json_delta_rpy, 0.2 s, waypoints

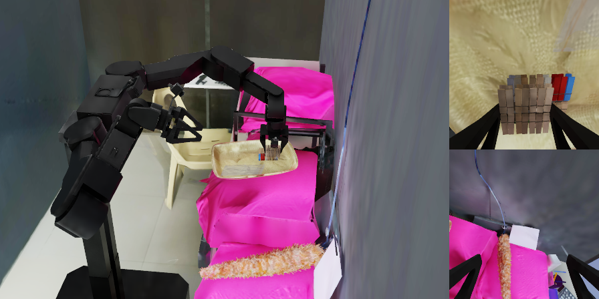R 346 -300 400, 94 1 -33, 11 -95 29, 99. L 550 165 42, 0 0 -100, -100 -4 0, 55. Camera 546 -1488 1166, -9 82 -56, 99 11 0

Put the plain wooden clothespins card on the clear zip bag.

{"right": {"position": {"x": -1.1, "y": 2.4, "z": 0.7}, "rotation": {"roll": 0.0, "pitch": 0.1, "yaw": 0.0}}, "left": {"position": {"x": 0.1, "y": 0.0, "z": 0.1}, "grip": 0.46}}
